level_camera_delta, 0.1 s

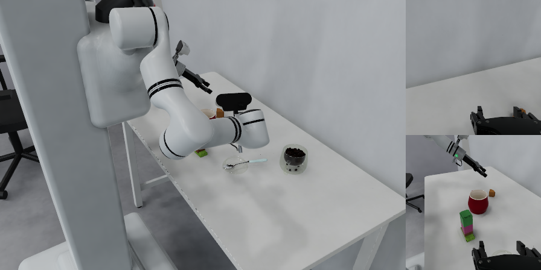R 78 628 930, -11 62 78, 99 0 14, 62. L 19 673 1384, 78 62 11, 14 1 -99, 62. Camera 780, 0 56 83, 100 0 0

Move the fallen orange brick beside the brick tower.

R500500500500500500500 L489501485499506506500
